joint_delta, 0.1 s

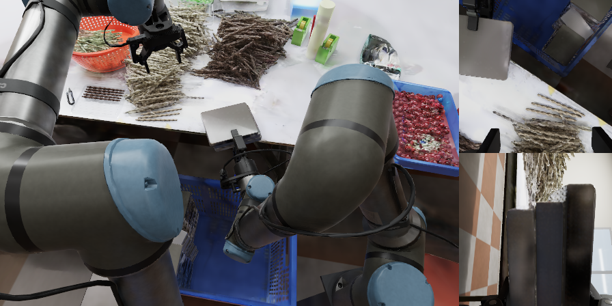R joints -33 -124 -131 -105 -37 90, 563 -72 34, 100 9 1, -1 0 100, 64. L joints -95 -114 -64 -91 90 -200, 656 115 300, 0 0 -100, -27 96 0, 88. Camera 11 48 844, 52 -10 -85, -18 -98 0

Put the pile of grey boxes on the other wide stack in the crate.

R500512499488501500461
